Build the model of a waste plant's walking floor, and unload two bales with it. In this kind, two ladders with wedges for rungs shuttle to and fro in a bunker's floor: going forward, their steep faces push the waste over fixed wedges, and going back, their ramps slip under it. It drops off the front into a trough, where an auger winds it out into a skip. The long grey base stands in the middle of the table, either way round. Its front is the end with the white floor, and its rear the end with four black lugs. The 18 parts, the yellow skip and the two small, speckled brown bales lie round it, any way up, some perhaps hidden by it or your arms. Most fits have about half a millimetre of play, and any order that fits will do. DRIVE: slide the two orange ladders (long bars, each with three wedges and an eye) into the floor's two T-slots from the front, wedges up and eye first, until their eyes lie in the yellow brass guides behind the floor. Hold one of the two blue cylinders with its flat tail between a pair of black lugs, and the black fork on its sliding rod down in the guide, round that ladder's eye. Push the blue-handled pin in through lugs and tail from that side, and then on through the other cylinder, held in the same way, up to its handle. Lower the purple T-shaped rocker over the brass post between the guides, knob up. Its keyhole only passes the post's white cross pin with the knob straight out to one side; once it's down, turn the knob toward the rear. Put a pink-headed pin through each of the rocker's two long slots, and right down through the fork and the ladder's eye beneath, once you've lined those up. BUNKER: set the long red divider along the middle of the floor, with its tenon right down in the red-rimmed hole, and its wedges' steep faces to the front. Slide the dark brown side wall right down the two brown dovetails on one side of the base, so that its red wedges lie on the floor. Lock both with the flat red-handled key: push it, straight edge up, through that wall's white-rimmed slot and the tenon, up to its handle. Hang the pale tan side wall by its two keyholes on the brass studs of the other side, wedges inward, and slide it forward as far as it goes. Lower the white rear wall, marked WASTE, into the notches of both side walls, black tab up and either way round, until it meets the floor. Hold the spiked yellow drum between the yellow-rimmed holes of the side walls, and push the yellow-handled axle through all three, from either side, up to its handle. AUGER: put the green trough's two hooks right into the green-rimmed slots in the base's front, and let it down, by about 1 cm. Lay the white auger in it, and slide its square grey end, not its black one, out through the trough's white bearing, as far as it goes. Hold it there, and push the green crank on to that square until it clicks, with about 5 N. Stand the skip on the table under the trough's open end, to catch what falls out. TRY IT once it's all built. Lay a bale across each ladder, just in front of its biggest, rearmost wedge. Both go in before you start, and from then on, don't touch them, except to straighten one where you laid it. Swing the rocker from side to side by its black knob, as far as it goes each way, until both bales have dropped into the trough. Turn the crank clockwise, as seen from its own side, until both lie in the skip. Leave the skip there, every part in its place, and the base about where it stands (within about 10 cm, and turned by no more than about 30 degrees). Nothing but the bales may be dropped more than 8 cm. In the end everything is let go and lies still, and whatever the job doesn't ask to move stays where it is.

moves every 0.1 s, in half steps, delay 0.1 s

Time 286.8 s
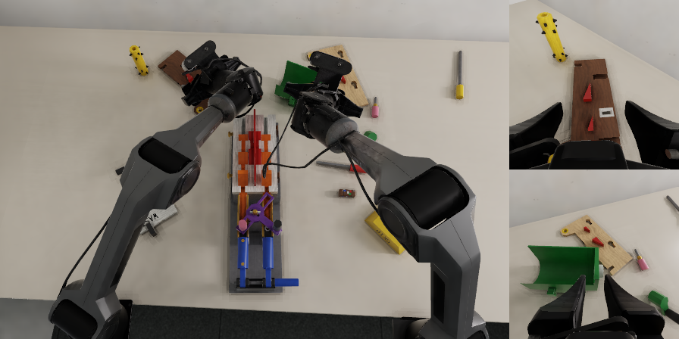C568 R538689376530571564591499458023 L461704398446564555572501569083

L485514519
L491504517
L493506516
L493506514
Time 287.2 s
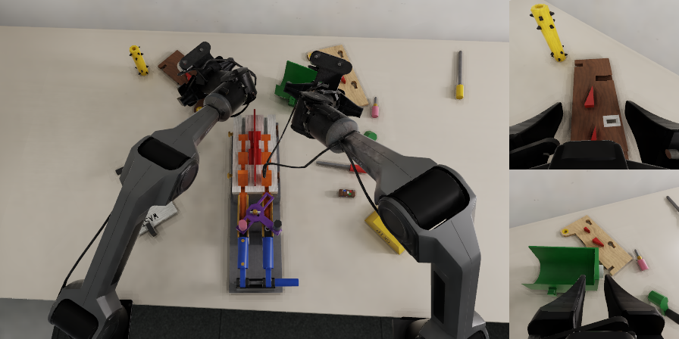C568 R538689376530570564591500458023 L458707399446564554572502570083

L493508514
L493508514
L491506517
L491506517
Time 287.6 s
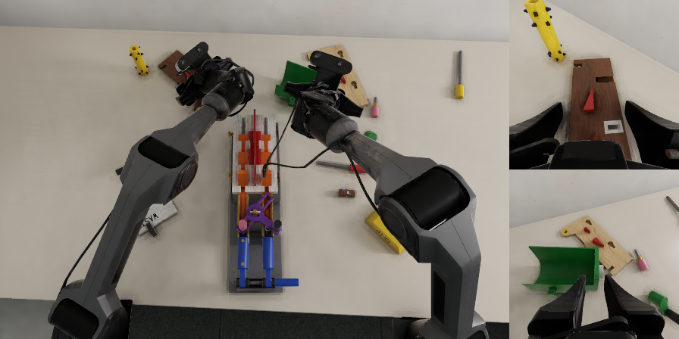C568 R538689376530570564591500458023 L457709401446564554572501570083

L495504514
L497500510
L500496506
L502494506
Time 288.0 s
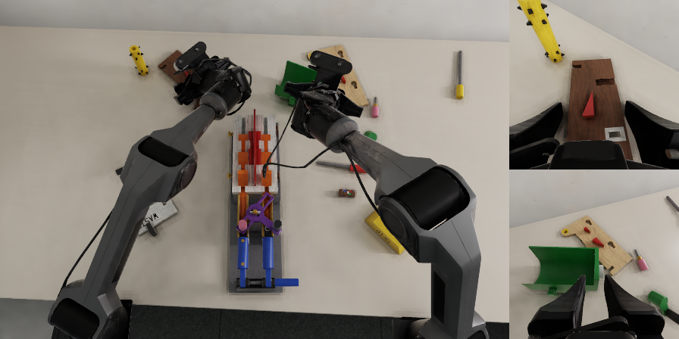C568 R538689376530570564591500458023 L455710402446564554572502570083

L502494504
L502494504
L502496504
L500496504
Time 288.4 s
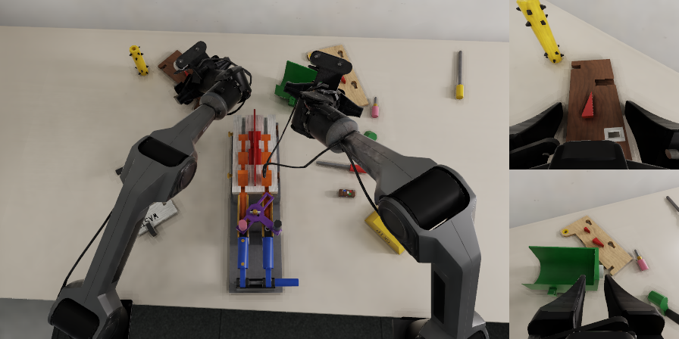C568 R538689376530570564591500458023 L455710403446564554572502569083

hold
hold
hold
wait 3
L500502498500500500470
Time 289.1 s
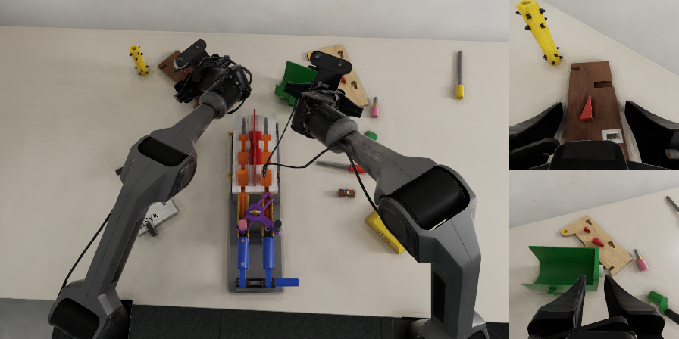C568 R538689376530571564591500458023 L455709403446564555572501569083

L502502498500500500470
L502502500500500500483
L500500498500500500486
L500500498500500500486
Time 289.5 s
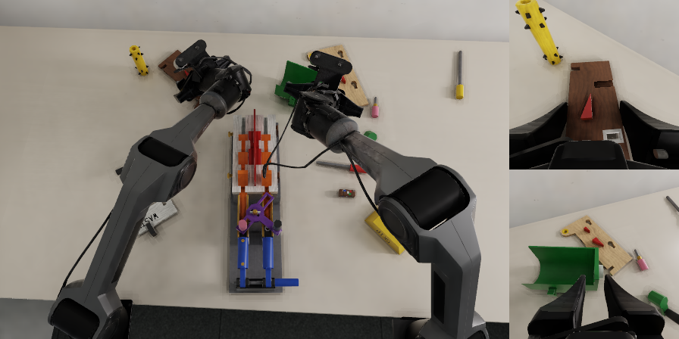C568 R538689376530571564591500458023 L455709403446564555572501569068

L500500498500500500486
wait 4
R509512516496500504500
R517520527494498506500
R518520529494498506500
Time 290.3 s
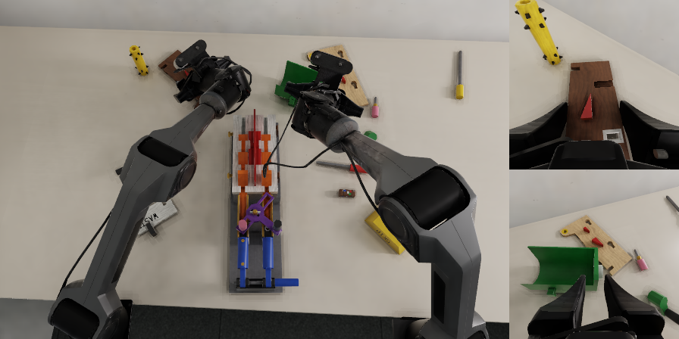C568 R539689376530571564591499458023 L455709403447564555573501569068

R514526531494496506500
R508526530494496506500
R503522524496496506500
R501522524498498506500
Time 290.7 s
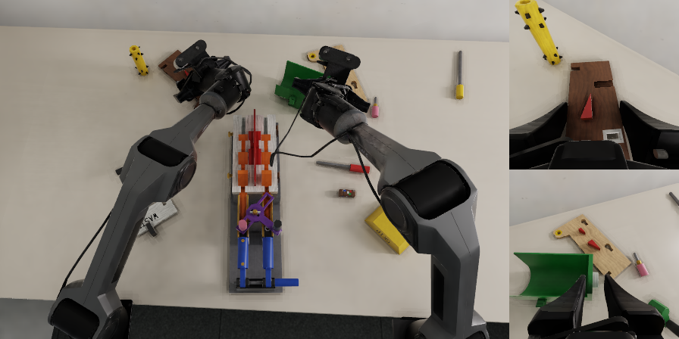C568 R543692379529574561591500458023 L455709403447564555573501569068

R499520522
R499520522
R499520522
R499520522
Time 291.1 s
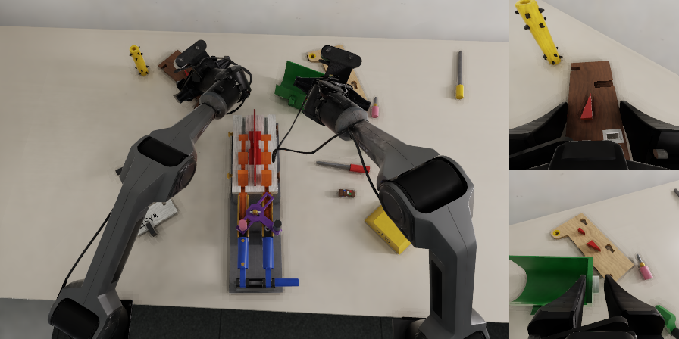C568 R543694381528574561591500458023 L455709403447564555573501569068

R499520522
R499518520
R499512516
R497508512
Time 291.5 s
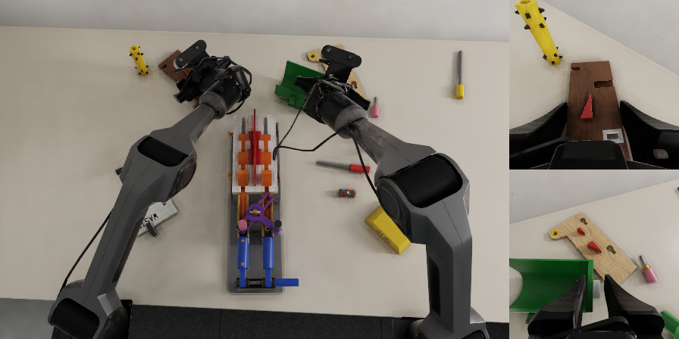C568 R544697383528574561591501458023 L455709403447564555573501569068

R497506510
R497506510
R497506510
R496504508
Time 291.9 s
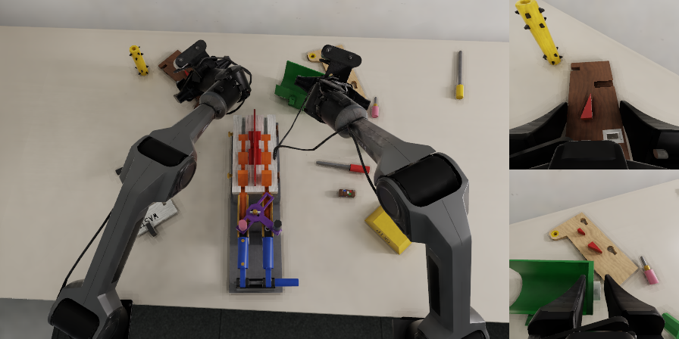C568 R544697384527574561591501458023 L455709403447564555573501569068

R498504504
hold
hold
hold
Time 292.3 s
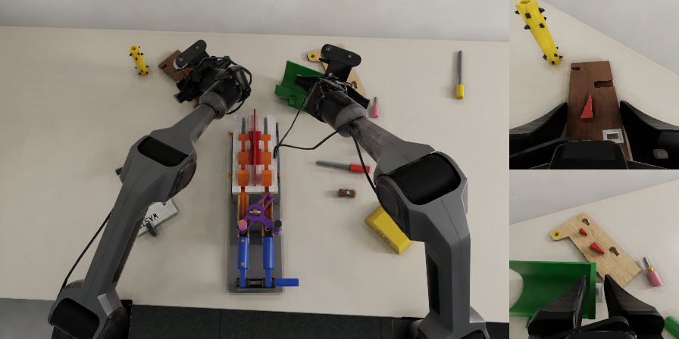C568 R544697385526575561591502459023 L455709403447564555573501569068

R500500500500500498477
R500500500500500498477
R500500500500500498491
R500500500500500500494
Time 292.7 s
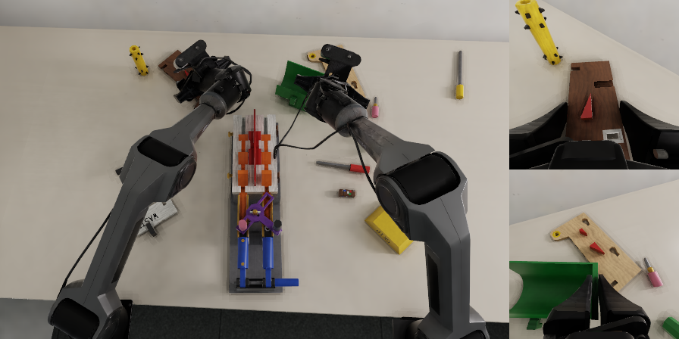C568 R544698385526575561591502459007 L455709403447564555573501569068

R500500500500500500494
R500500500500500500494
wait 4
L500486500
L500470500
R500486500 L500456498
R502470500 L500442500
R500458500 L504438494492512498490
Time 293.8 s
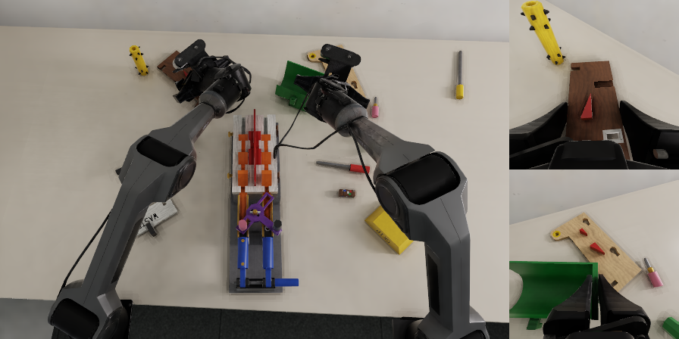C568 R543697385526575561591501459007 L455708402446565553572502570068

R502444502 L505440486482520497490
R488432507504498500494 L511454475474530493490
R475422513504494500494 L513468473472534492490
R447434519502486500494 L515480473475536489490
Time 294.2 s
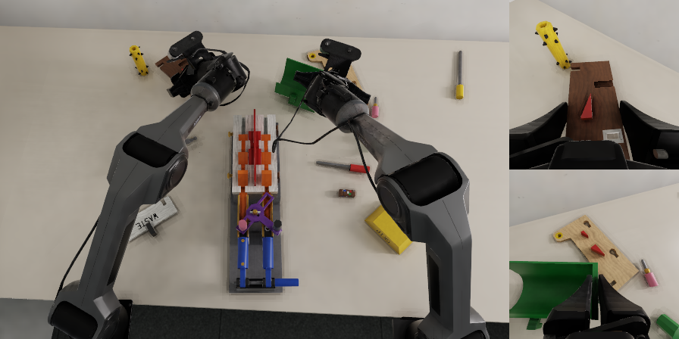C568 R543693385526576560592500460007 L455701398451572549577509563068

R425450520498478502494 L517484475479536489490
R417470518496476502494 L517484481485530491490
R410490511494474500494 L517482481487530491490
R408498505494474500494 L517482479489530489490
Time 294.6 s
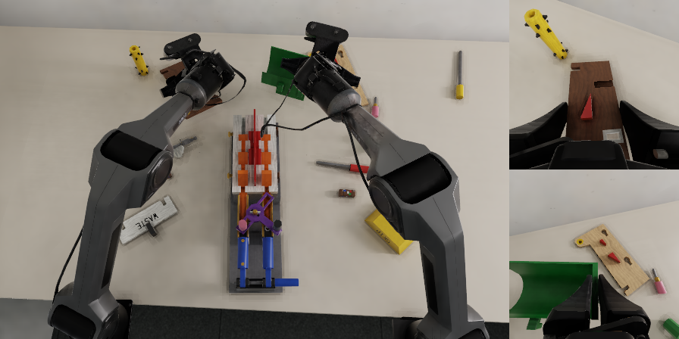C568 R533687389520576561595500468007 L456701392462581544586513549068

R406498503494472500494 L517482477489530489490
R405498489494472502494 L518480471489534487490
R407496477494472502494 L520478465489536485490
R425494474496478502494 L519478475493532486490
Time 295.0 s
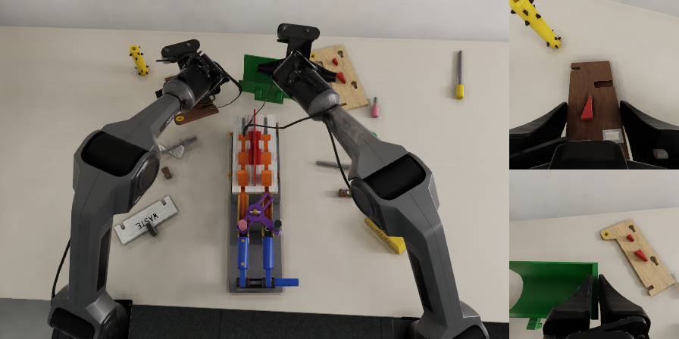C568 R520689389512579560598499482007 L458701385473588540593512535068

R450492463498486502494 L520474469497534484490
R469488452500492502494 L520472457497538482490
R484486463 L519468447499542480490
R487476483504498504494 L519466449503540480490
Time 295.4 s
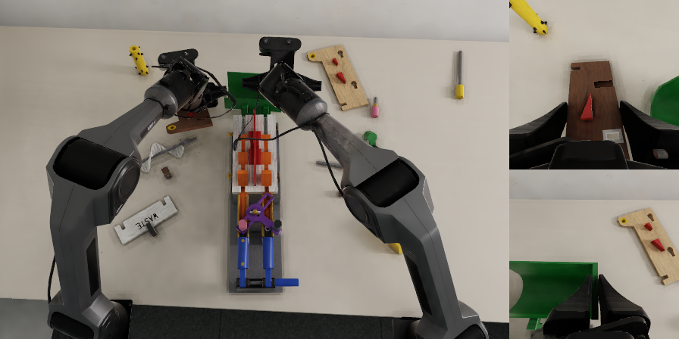C568 R513692382508582557599497490007 L459700376487592536598507518068

R488470499508498506494 L518468463507534482490
R490472503508496504494 L515468473509528485490
R490472503506498504494 L511468481511522487490
R490474503506498504494 L509470487511518489490
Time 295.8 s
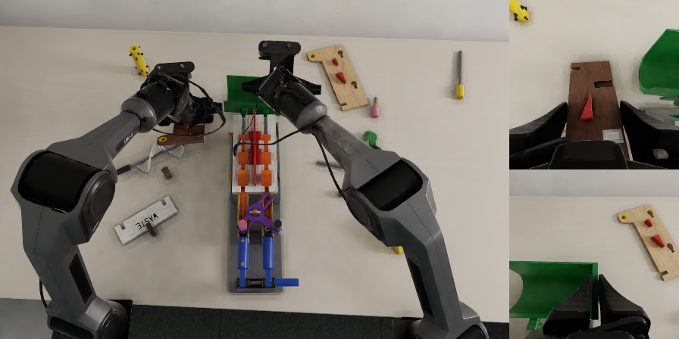C568 R512691381508582557599497490007 L460697366501594535600498501068

R492478502506498504494 L508472494514514491490
R494482502 L508474498514512491490
R496492500 L508474500512512493490
L506474502512512493490
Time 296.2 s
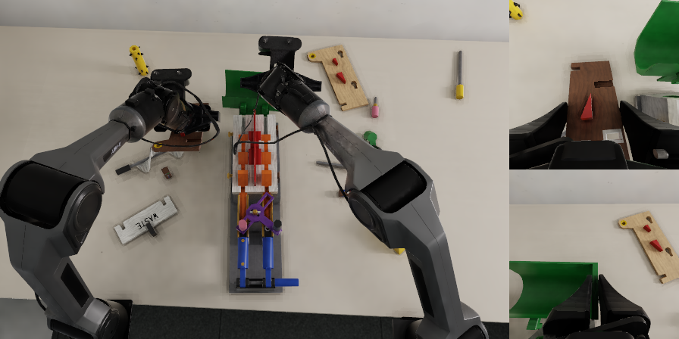C568 R512688382506580559600500491007 L461696362507593536600495494068

R500506498 L506474502512510493490
R500504498 L506476504512508493490
L507478510512506495490
L507478514512504495490
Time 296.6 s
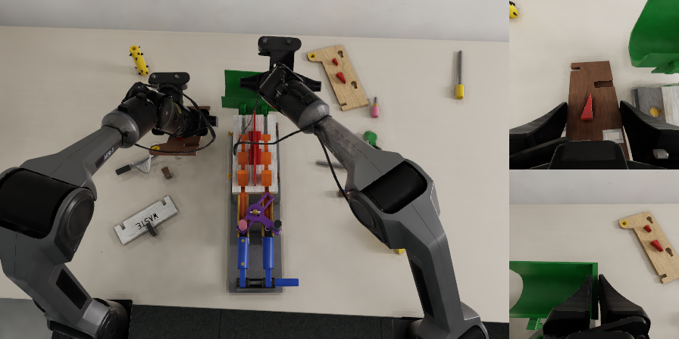C568 R511688382506580559600500491007 L461695360511593536599492490068

L507480518510504497490
L505480518510502497490
L505480518510502497490
L505480518510502497490
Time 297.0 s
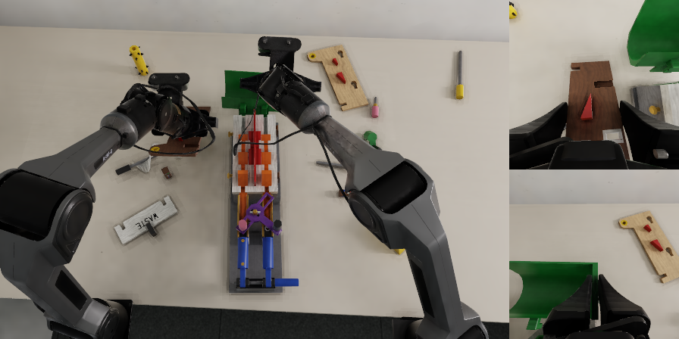C568 R511688381506580559600499491007 L461694359511592537599492489068

L505482516508502498490
L505486514506502498490
L503490510
L502494506
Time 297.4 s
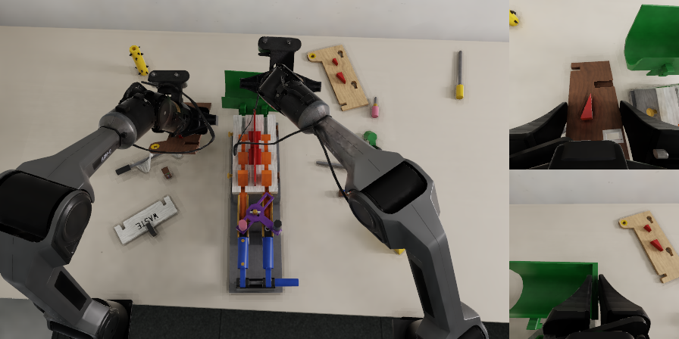C568 R511688381506580559600499491007 L461693361512591539599492488068

L502496504
hold
hold
hold
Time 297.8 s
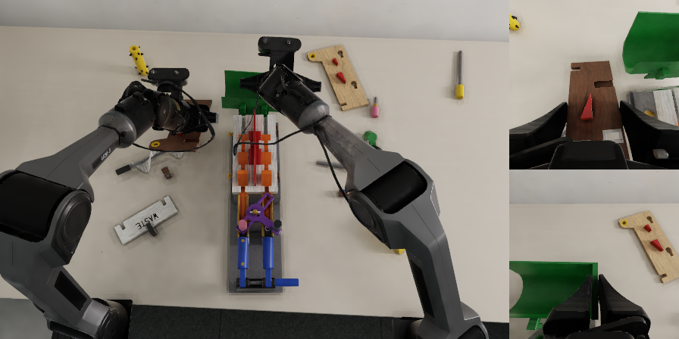C568 R511688381506580559600499491007 L461692362513591540599491488068

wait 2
R500502494506500500494
R499502490512500499494
R497498490516500499494
R495492490518498499494
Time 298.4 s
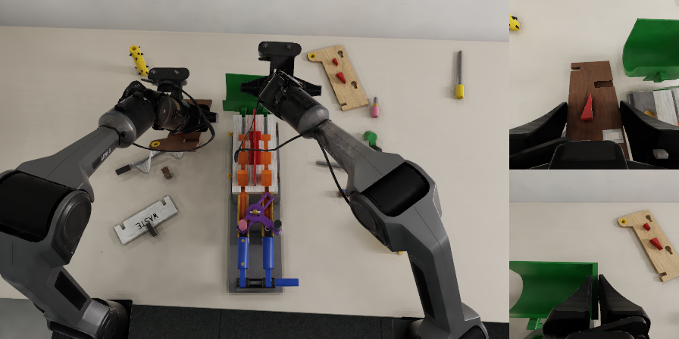C568 R512689380507579561600499491007 L461692362513591540599491488068

R495490490520498501494
R497490490518500501494
R500492496512500501494
R500492500508500502494
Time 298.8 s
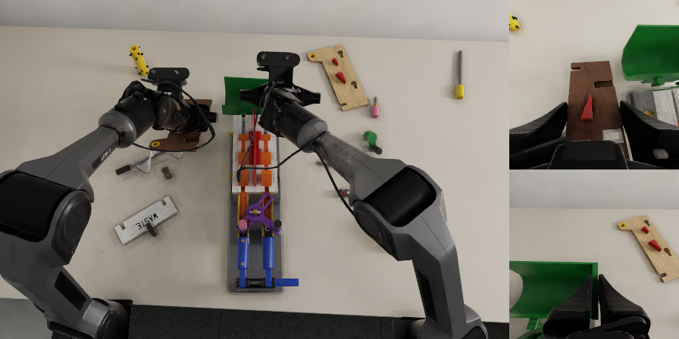C568 R511689378507572569600499492007 L461692362513591540599491488068

R502492502
R502492502
R502492500
R502494500
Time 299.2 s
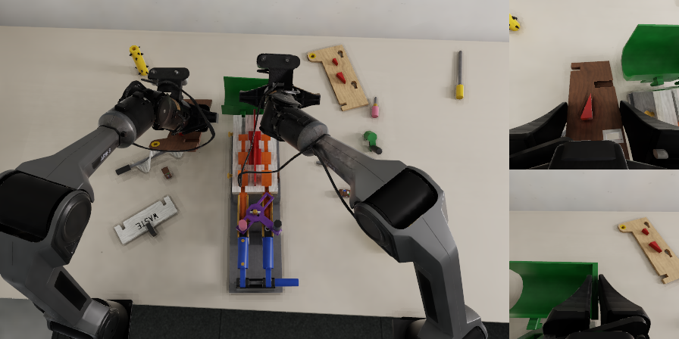C568 R511689378506571570600500492007 L461692362513591540599491488068

R502494500
hold
hold
hold
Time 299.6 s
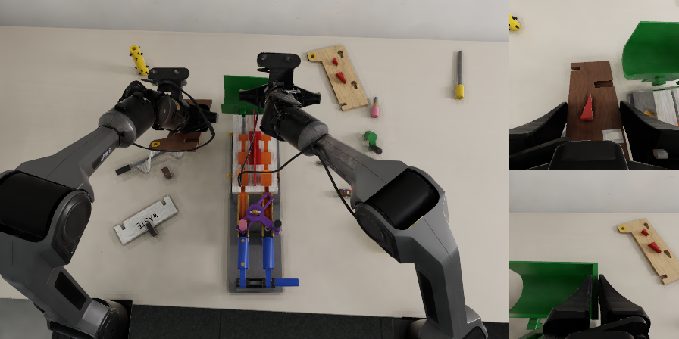C568 R511688378506570571600500492007 L461692362513591540599491488068

hold
R502500496
R504502492
R504502492
R502500492
R502500496
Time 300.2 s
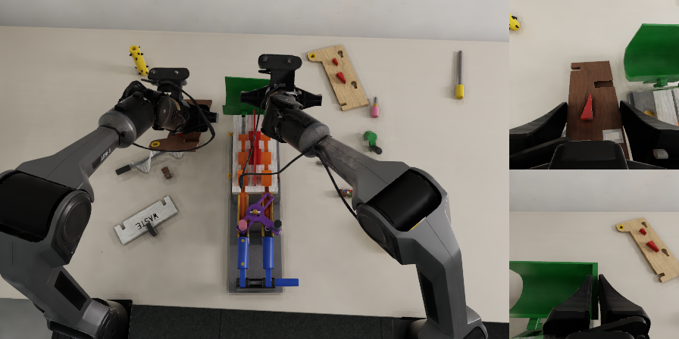C568 R512688377507571571600499491007 L461692362513591540599491488068

R502500496
R504500498
R506500498
R502502500498496500494
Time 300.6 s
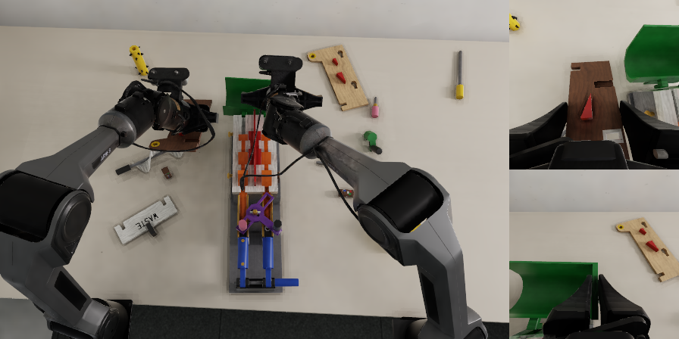C568 R512688377506570571600500492007 L461692362513591540599491488068

R500502500498492500494
R496502500500490498494
R494502498500490500494
R494502498502490500494
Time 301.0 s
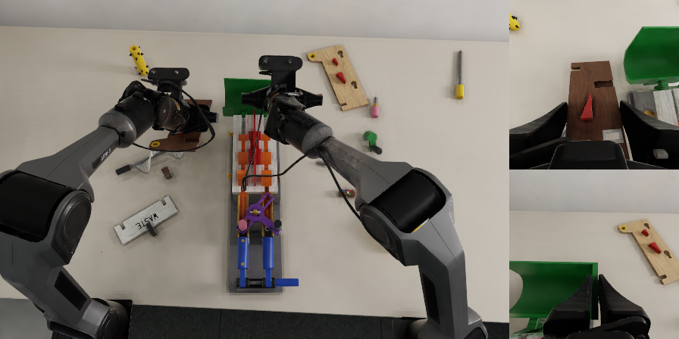C568 R512688377503570571600500495007 L461692362513591540599491488068

R494502498502490500494
R496502498502492498494
hold
hold
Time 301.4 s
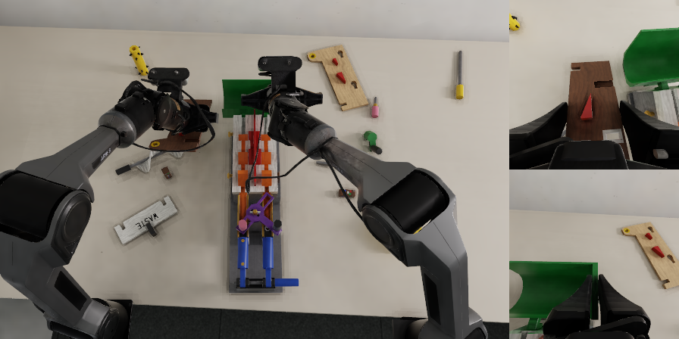C568 R511688377500569573600500500007 L461692362513591540599491488068

R500504498
hold
R500504498
hold
R502504498
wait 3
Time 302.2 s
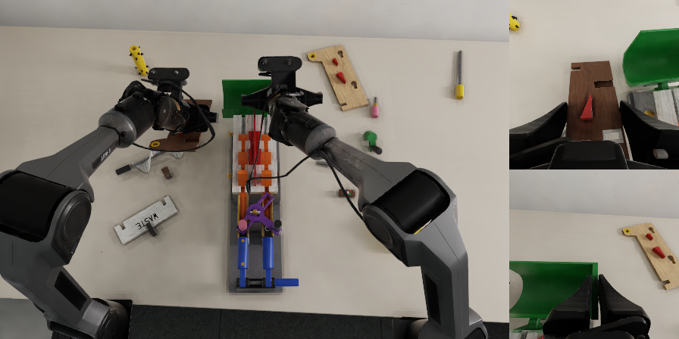C568 R511688377500569573600500500007 L461692362513591540599491488068

hold
R500502496502500500494
R500502494506500500494
R500502492508500500494
R499500490510500497494
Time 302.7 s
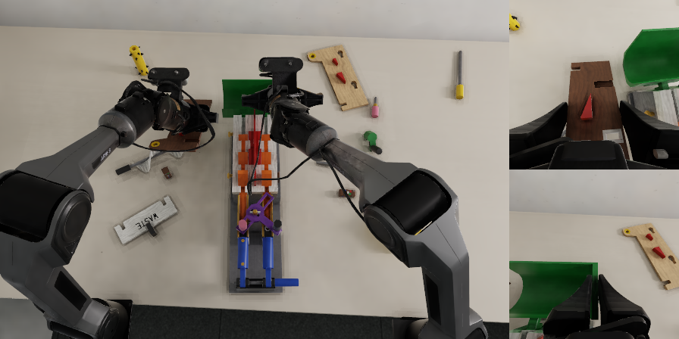C568 R511688377499567574600502500007 L461692362513591540599491488068

R495500488508498498494
R495500486508498498494
R495500484506498496494
R495502480506498496494
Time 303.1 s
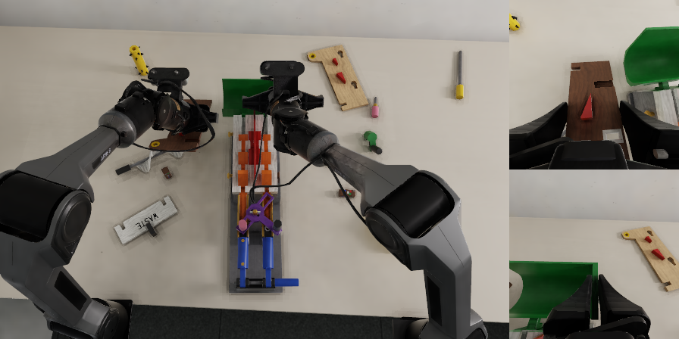C568 R511687377499563577600503500007 L461692362513591540599491488068

R495502478506498496494
R493502476506498496494
R491502480504498496494
R489504483
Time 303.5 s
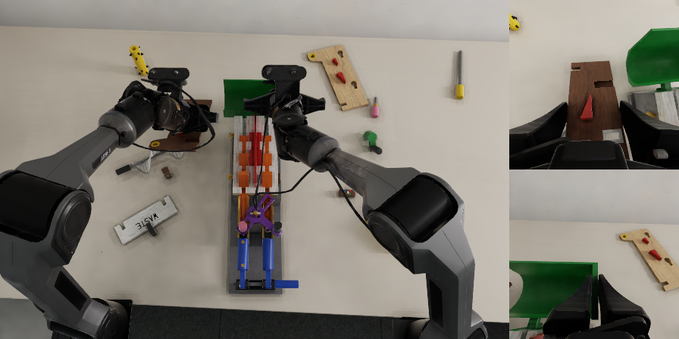C568 R512687376499560580600503499007 L461692362513591540599491488068

R489504485
R489506485
R489506485
R487506485
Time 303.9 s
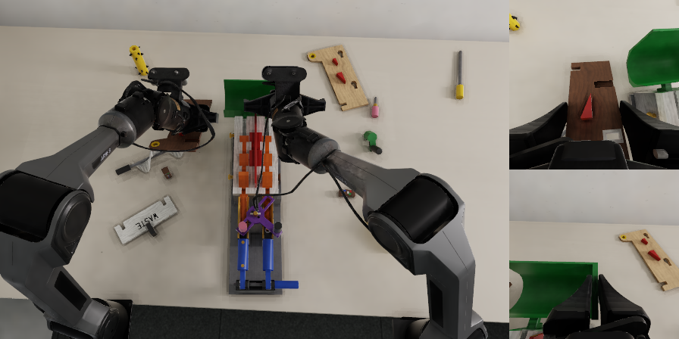C568 R512686376499559580600502499007 L461692362513591540599491488068

R487506485
R487506485
R487506485
R487506485
R489506485
R489506485
R487506485
R487506485
R487506485
R489506489496496496494
R490504493496496496494
R492504496494498496494
R492504500494496496494
R492502504494498496494
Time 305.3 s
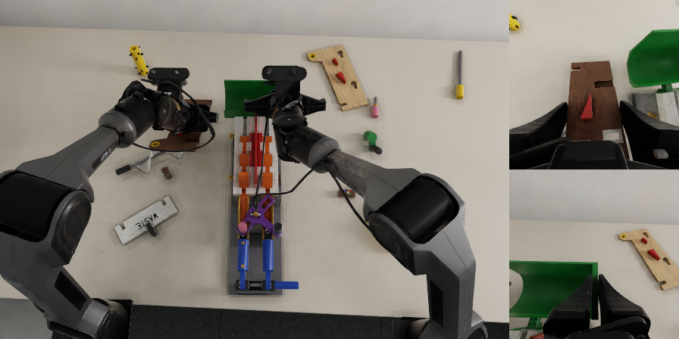C568 R512687375500561579600502499007 L461692362513591540599491488068

R492502508496498496494
R494502508494500496494
R497504510494502498494
R497506510492506498494
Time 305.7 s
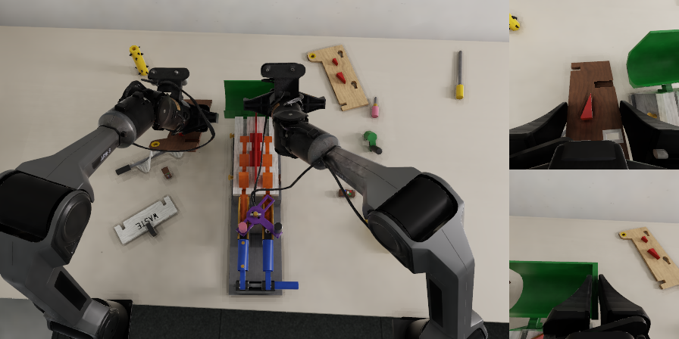C568 R512687376500564577600501499007 L461692362513591540599491488068

R499508510490510501494
R500506508492510500494
R500504508496506500494
R498502508
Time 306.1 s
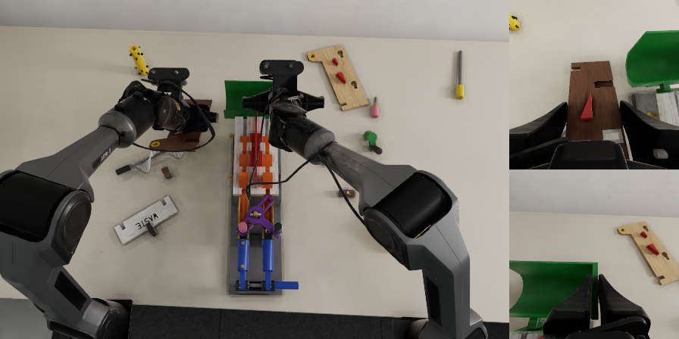C568 R512688376503568574600499496007 L461692362513591540599491488068

R497498510
R497496510
R499496510
R498498508
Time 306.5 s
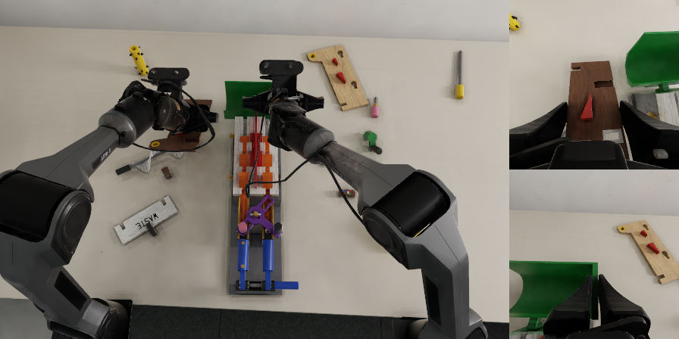C568 R512688376504568573600499496007 L461692362513591540599491488068

R498498506
hold
hold
hold
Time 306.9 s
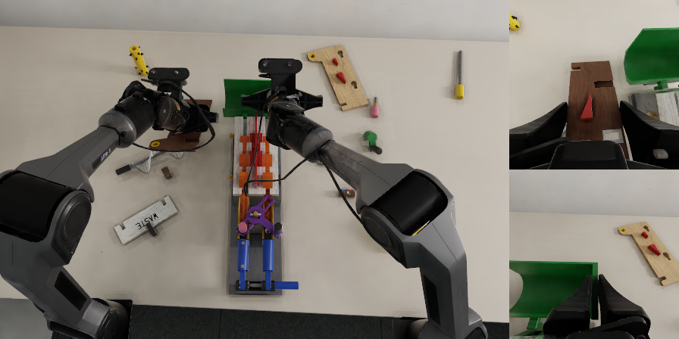C568 R512688377504568574600499496007 L461692362513591540599491488068

hold
R502500496
R502502494
R504502492
R506502492500502500494
R506502492
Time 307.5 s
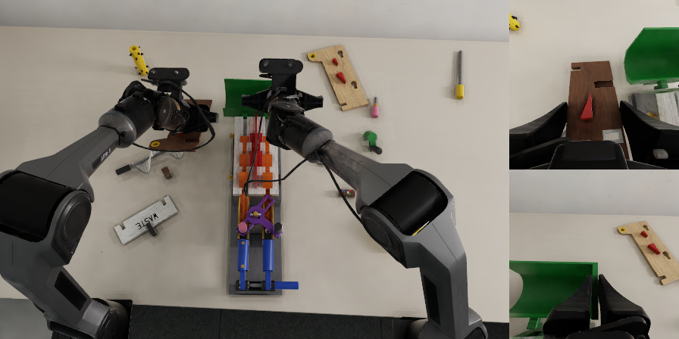C568 R512688376504568573600500495007 L461692362513591540599491488068

R506498492
R504498494500496500494
R500496496500492500494
R496492496502490500494
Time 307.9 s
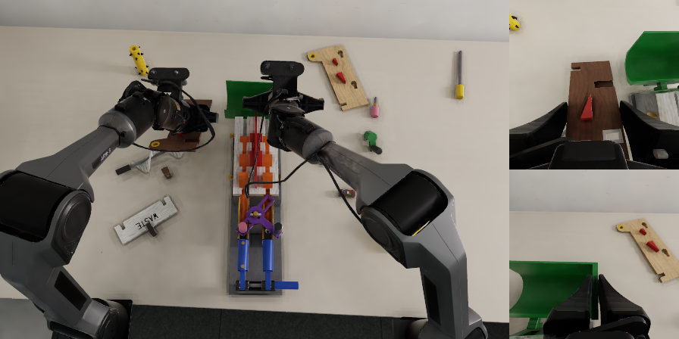C568 R513689376505568573600500494007 L461692362513591540599491488068

R494492492502490500494
R493492490504490500494
R495492490504492500494
R497494490502494500494
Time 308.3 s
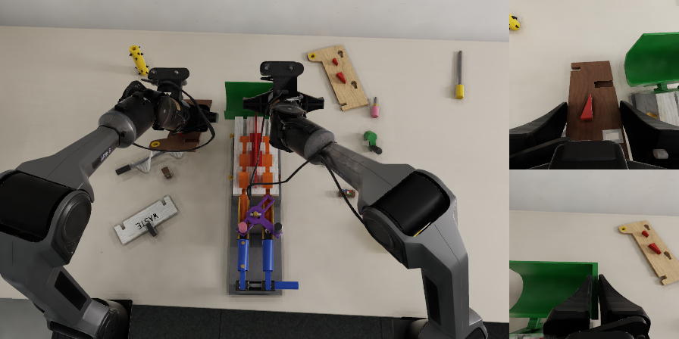C568 R512689376502567574600500497007 L461692362513591540599491488068

R497494490
R500494492
R500496492
R498496492
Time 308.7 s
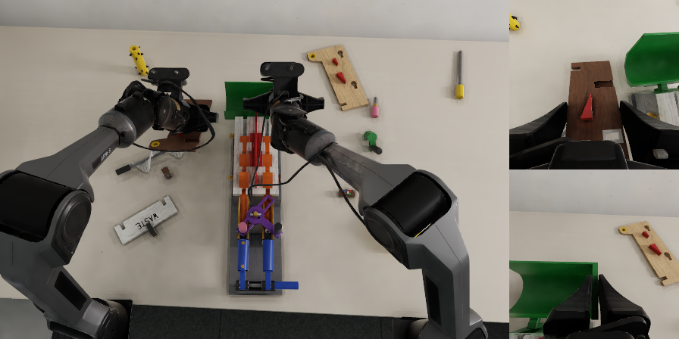C568 R512689376502567575600500497007 L461692362513591540599491488068

R498496492
R498500492
R500502496
hold
